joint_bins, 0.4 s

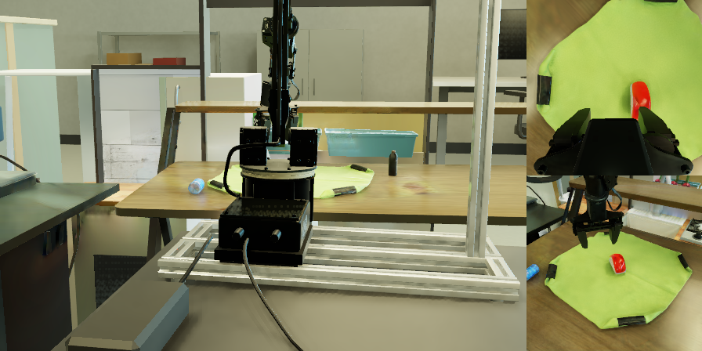R joints 7 16 10 7 55 -46, 361 55 87, 11 13 -99, 75 -66 0, 49. Camera -822 -111 250, 97 15 -19, 16 -99 -1

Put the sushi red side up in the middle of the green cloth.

128 128 127 128 128 128 246
